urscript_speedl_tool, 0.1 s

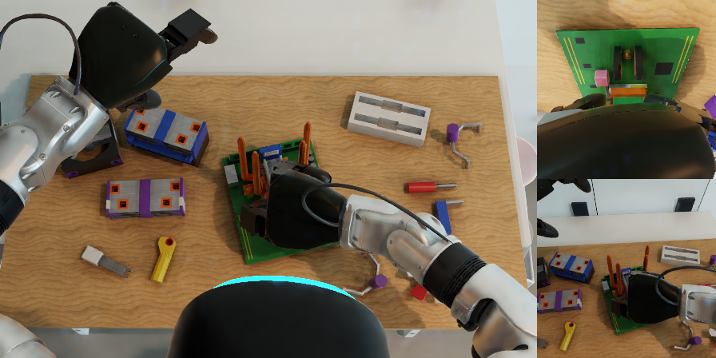R 14 806 305, -11 88 46, -97 -1 -22, 38, tips -31 60 136, -31 104 128, -56 40 57. L -96 634 390, 43 82 38, 65 -57 51, 79, tips 11 38 133, 9 130 136, 43 42 57. Camera 859, -1 92 38, 100 1 0

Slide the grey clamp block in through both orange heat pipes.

speedl(in_tool([-0.014, 0.004, -0.058, -0.01, -0.07, 0.04]), a=5) # right
rq_move(125) # right
set_thumb([-0.001, -0.010, 0.001]) # right
set_index([-0.004, 0.012, 0.002]) # right
set_middle([0.000, 0.000, 0.000]) # right
speedl(in_tool([0.000, 0.000, 0.000, 0.00, 0.00, 0.00]), a=5) # left
rq_move(32) # left
set_thumb([0.000, 0.000, 0.000]) # left
set_index([0.000, 0.000, 0.000]) # left
set_middle([0.000, 0.000, 0.000]) # left
